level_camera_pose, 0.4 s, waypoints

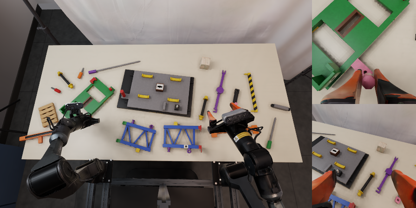R 227 690 214, -23 49 84, 96 -4 28, 91. L -366 903 244, 4 91 42, 100 -6 3, 15. Camera 980, -3 94 33, 100 3 0
R557673303477549584596496528091 L408726311504591542600494503015

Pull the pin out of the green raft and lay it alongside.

R557673303477549584596496528090 L408724312504590544600495503000
